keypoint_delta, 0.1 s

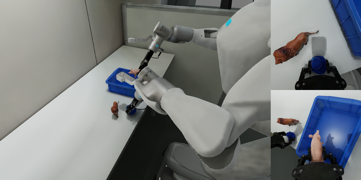R 21 465 752, -50 78 -37, -8 39 92, 29. L -22 562 552, -31 91 27, 65 0 76, 39. Camera 586, 0 62 78, 100 0 0

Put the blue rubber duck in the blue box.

R484538484512513516513490461 L500500500475500470525500529
